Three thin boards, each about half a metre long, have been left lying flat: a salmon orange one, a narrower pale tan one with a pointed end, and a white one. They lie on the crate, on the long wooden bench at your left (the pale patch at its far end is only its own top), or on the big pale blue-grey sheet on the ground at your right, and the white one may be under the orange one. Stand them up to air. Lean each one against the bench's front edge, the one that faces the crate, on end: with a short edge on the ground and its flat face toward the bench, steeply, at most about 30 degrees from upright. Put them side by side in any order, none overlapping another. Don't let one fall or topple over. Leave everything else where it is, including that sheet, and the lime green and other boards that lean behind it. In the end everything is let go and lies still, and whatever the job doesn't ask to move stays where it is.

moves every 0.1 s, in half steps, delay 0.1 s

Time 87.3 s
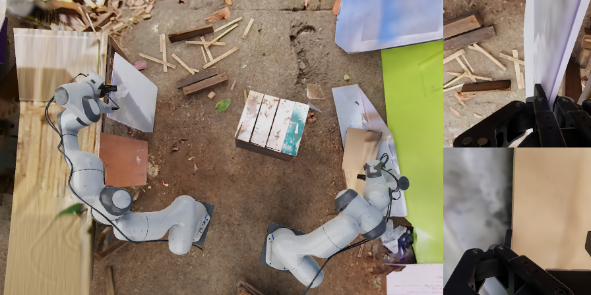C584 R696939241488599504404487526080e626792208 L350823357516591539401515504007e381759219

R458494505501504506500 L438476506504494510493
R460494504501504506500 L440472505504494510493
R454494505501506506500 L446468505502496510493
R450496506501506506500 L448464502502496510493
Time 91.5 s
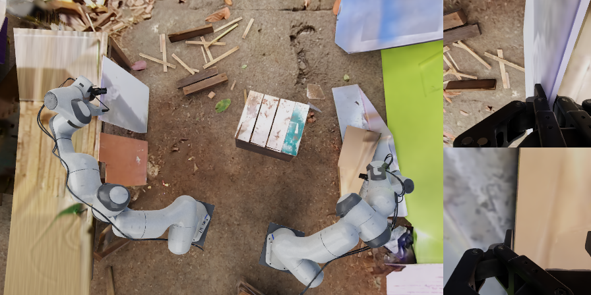C584 R691918241489599508407487533080e620772204 L335828356515590541401517499007e377765221

R456410466497504505500 L495516519501506494493
R459436472497504507500 L493520517501506494493
R464460477497504507500 L490524516501506494493
R469480481497504505500 L488528516501506494493
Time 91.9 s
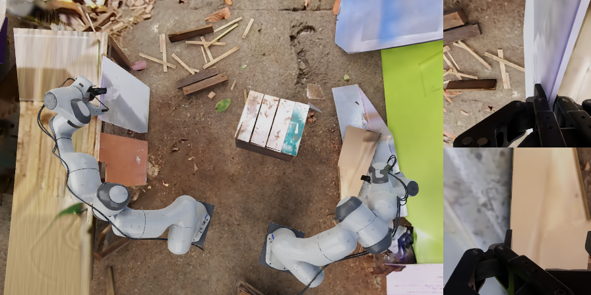C584 R689909239488599508407487533080e617765202 L335829356516590541402518499007e377766222

R473488484497504505500 L488530516501506494493
R477488485 L491524518501506494493
R480486489 L495520517501506494493
R484484490 L499518516501506496521
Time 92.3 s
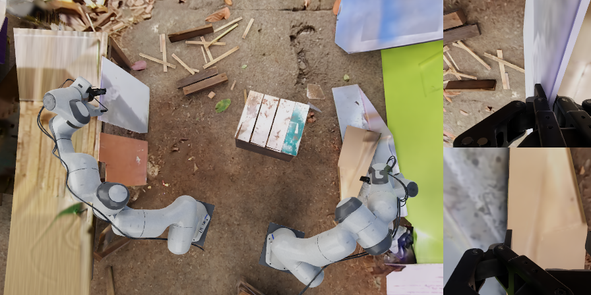C584 R687909237487599507407486534080e616763201 L333831356517590541402519499007e376767222

R487486494 L501518518501506496521
R491490497 L501518518501506496520
R498496498 L501520516501508496510
L498520512499506496500
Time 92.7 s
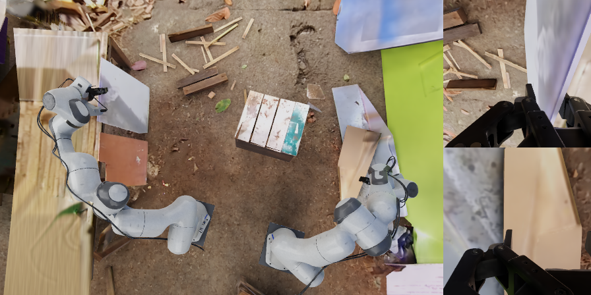C584 R685907237487599507408485535080e615761201 L333831357518589541402520500028e376768223

R502504500 L495514507
R502504500 L492506503
R502504502 L494498499
R504504501 L495498497
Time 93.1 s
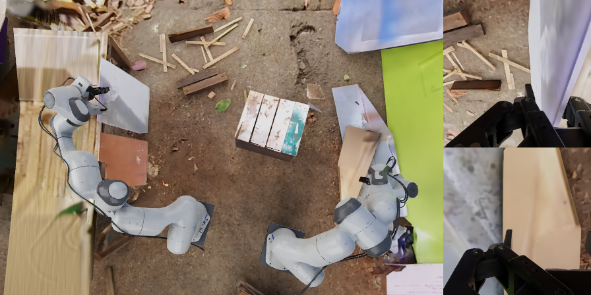C584 R685907236486599507408485535080e614761201 L333834359521589541402522502029e375771225

R504504501 L495498497
R504504501 L495498497
R504504501 L497498496
R504504501 L493474491
R504504501 L490456485
R504504501 L487442484
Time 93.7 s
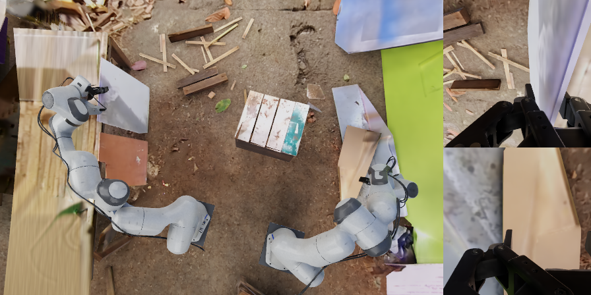C584 R685907236486599507408485535080e614761201 L332833359521589541402522502029e375771225

R504504501 L496448485
R504504501 L500450486
R504504501 L504456487
R504504501 L506458487
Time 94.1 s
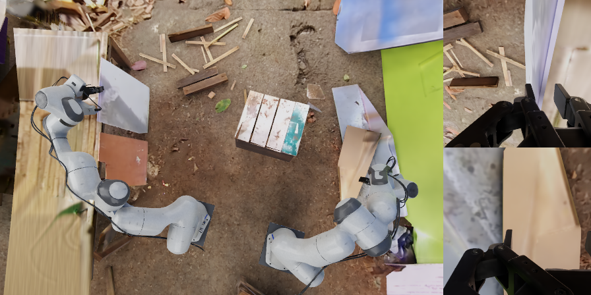C584 R685907236486599506408485535080e614761201 L330826357520589541402521502029e376770225

R504502501 L506460489
L508464489
L509466491
L509468491
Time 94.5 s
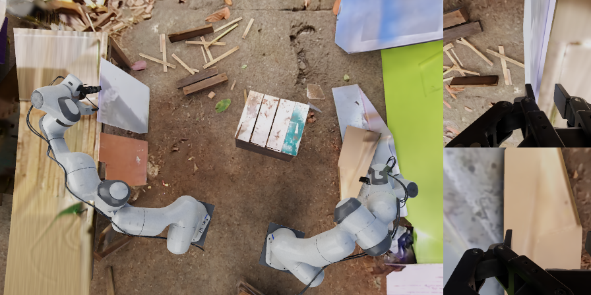C584 R685907236486599506408485535080e615762201 L328822356519589541402521501029e376769225

L509468491
L511470492
L511476494
L514480496
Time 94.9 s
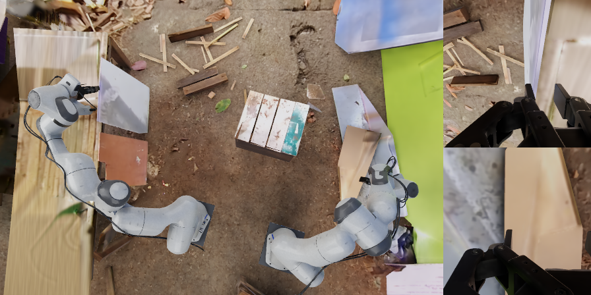C584 R686907236487599506408485535080e615762201 L328820355519589541402521501029e377769225

L514484496
L515486496
L515486496
L512488496
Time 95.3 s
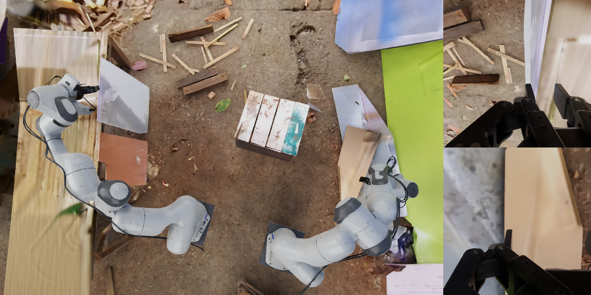C584 R686907236487599506408485535080e615762201 L328819355520589541402521502029e377769225

L509494494
L505498495
L503504495
L501506496
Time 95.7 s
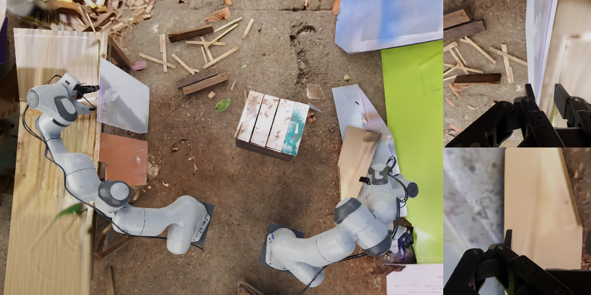C584 R686907237486599506408485535080e615762201 L329817355520589541402521502029e377767225

L499506496
L497504496
L498500498
L498498500
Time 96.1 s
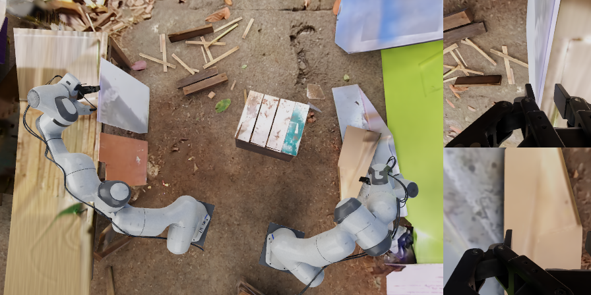C584 R685907237486599507408485535080e615762201 L330818355520589540402521502029e377767225

L498498502
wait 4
R498500500e498500500
R491504497498498500500e498500502
R483508495494498503500e498500502
R470514491489498506500e499502504
R457522485483498507500e497504507
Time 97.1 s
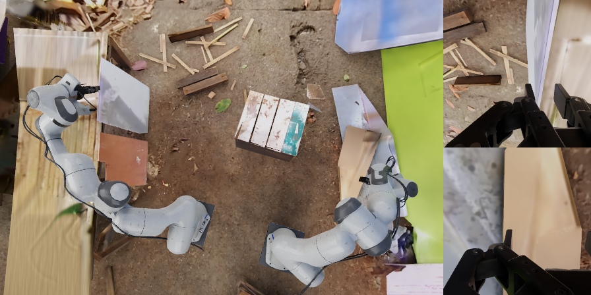C584 R685907236486599505407485534080e615762201 L330818355520589540402521502029e377767225

R446528480479500509500e497506509
R439532473475500510500e496506511
R434532466471500509500e496508513
R429534461467500507500e494508513
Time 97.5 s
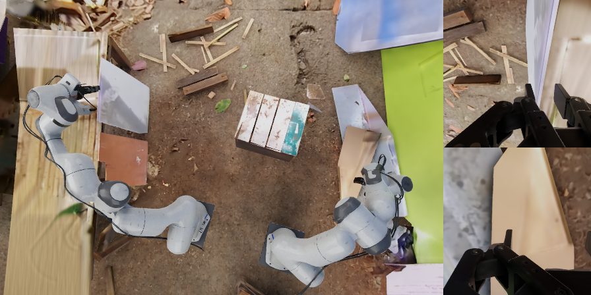C584 R677912233481598493407485533080e615763202 L330818355520589540402521502029e377767225

R424532455462498506500e492508515
R423532449458498505500e491510518
R424530441456496501500e489510520
R429528436453494497500e489512522
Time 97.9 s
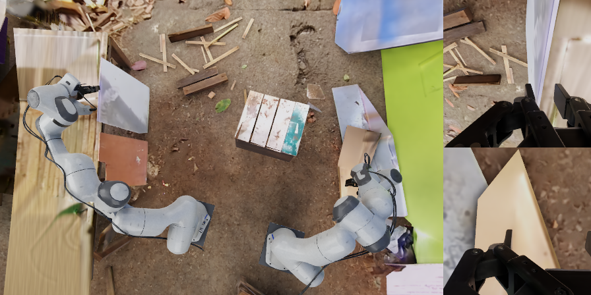C584 R666917226479594474406488532080e614764204 L330818355520589540402521502029e377767225

R432524430452492491500e489512522
R440520427451492487500e487512522
R448514425450490482500e487512522
R460510425452486475500e487512522
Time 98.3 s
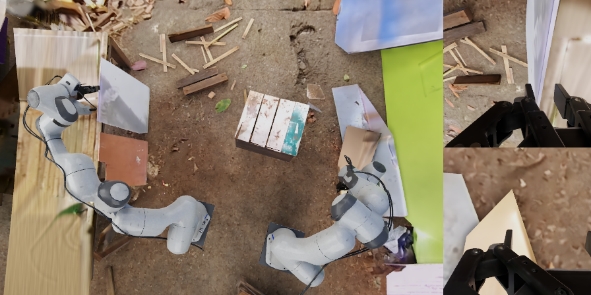C584 R658920217485587453404498528080e614766206 L330818355520589540402521502029e377767225

R471504430455484471500e485512523
R481500434458480466500e486512525
R491496441461478460500e484514525
R502494449466474455500e484514525
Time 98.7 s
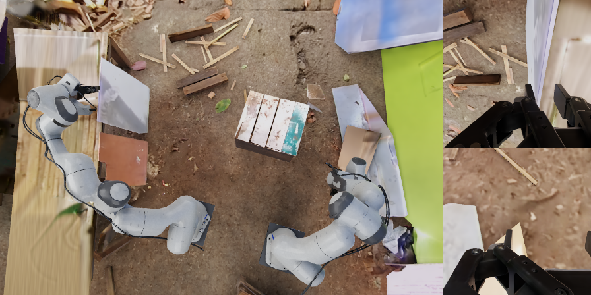C584 R654921207503575434403517515080e613767208 L329818355520589540402521502029e377767225

R510492462472472452500e484514525
R518492475480468451500e484514525
R525490490488466449500e483514523
R527490506496464448500e481514523
